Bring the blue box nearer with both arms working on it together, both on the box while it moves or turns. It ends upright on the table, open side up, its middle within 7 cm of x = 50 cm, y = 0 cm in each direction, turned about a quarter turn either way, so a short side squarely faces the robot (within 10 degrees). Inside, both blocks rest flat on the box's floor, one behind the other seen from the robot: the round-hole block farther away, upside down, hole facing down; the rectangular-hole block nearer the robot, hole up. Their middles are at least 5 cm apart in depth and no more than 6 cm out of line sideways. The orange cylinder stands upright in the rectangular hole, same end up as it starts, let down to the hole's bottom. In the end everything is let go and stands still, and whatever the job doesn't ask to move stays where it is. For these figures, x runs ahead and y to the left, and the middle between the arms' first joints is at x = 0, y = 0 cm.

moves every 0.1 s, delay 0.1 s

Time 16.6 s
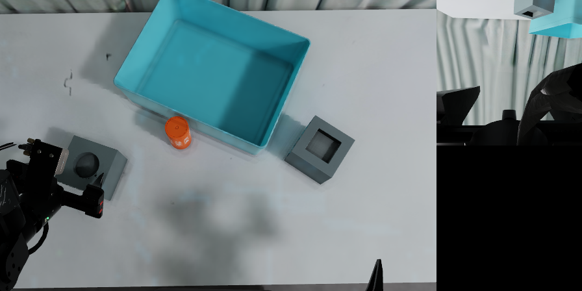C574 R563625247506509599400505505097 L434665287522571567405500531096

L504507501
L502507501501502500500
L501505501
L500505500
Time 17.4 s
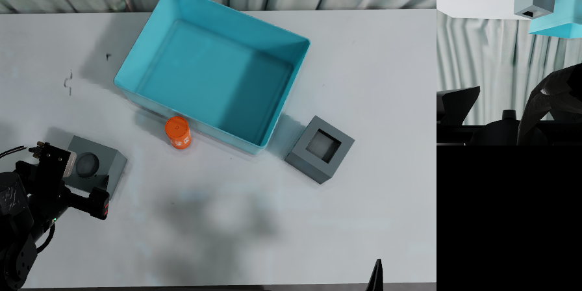C574 R563625247506509599400505505097 L435671287523571567406500533096

L500506500
L500506500
L500506500
L500507500
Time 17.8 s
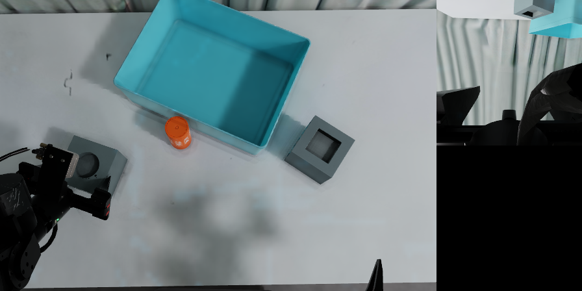C574 R563625247506509599400505505097 L435673287523571567406499533096

L500507500
L500507500
L500506500
L500506501
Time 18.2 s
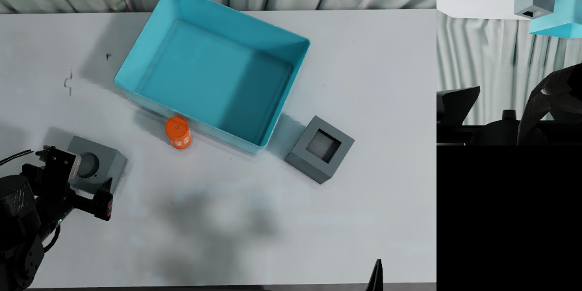C574 R563625247506509599400505505097 L435676287523571567406499533096

L500507500
L500506500
L500503500
L500502500
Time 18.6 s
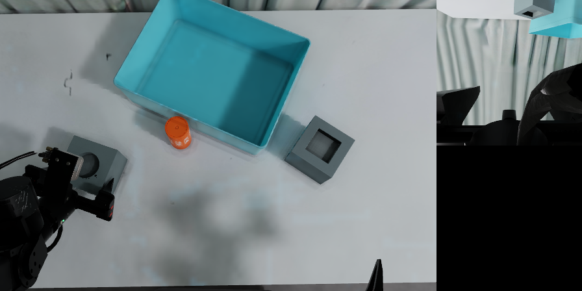C574 R563625247506509599400505505097 L435678287523570567406499533096

hold
hold
hold
hold
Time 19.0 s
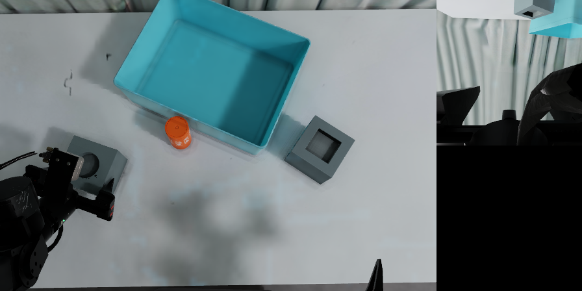C574 R563625247506509599400505505097 L435678287523570567406499533096

L500500500499500499480
L500500500500500499480
L501498499499500500484
L501496500499500500484
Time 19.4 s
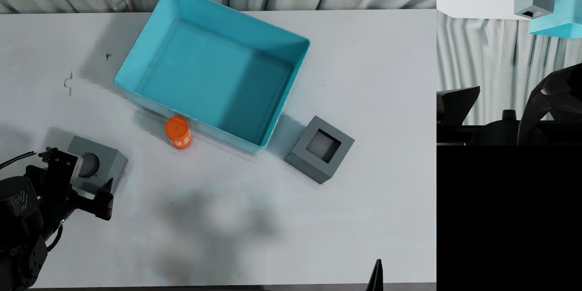C574 R563625247506509599400505505097 L435678287523570567406500533093

L502492499494504502484
L504488499490509505490
L507487497483516510490
L509487495478522513490
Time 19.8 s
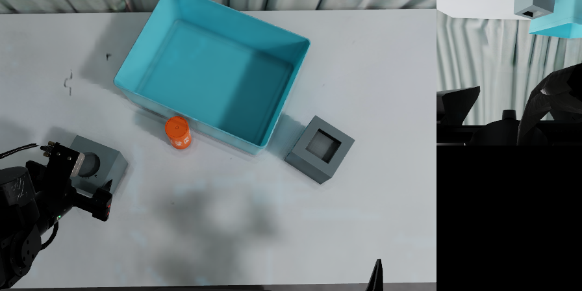C574 R563625247506509599400505505097 L436675287525580555409500542093

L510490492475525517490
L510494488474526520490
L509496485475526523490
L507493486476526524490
